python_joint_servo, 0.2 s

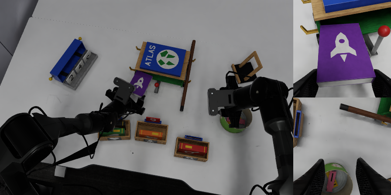R joints 8 96 -79 16 66 -100, 353 -199 194, 16 29 -94, 96 19 22, 35. L joints -37 110 -48 -39 -23 26, 393 77 70, 74 -26 -63, -33 -94 0, 65. Camera 30 -37 944, 38 7 -92, 19 -98 0
right.servo_j([0.141, 1.676, -1.378, 0.277, 1.148, -1.745])
right.gripper.move(0.035)
left.servo_j([-0.646, 1.917, -0.835, -0.675, -0.402, 0.455])
left.gripper.move(0.065)

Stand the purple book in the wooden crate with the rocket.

right.servo_j([0.187, 1.589, -1.331, 0.371, 1.133, -1.813])
right.gripper.move(0.040)
left.servo_j([-0.674, 1.858, -0.752, -0.717, -0.407, 0.482])
left.gripper.move(0.024)
